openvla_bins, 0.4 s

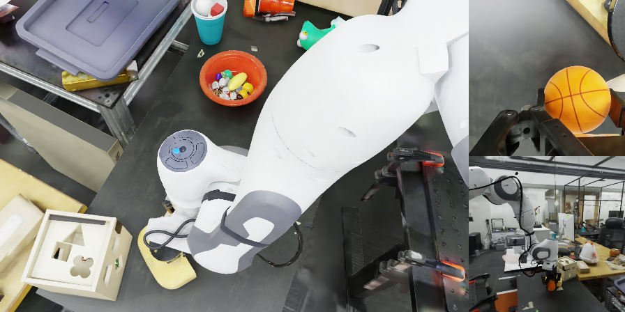R -75 144 854, -1 44 90, -95 -27 13, 63. Camera 868, 1 -45 -89

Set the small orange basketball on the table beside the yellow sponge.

128 128 128 128 128 128 66
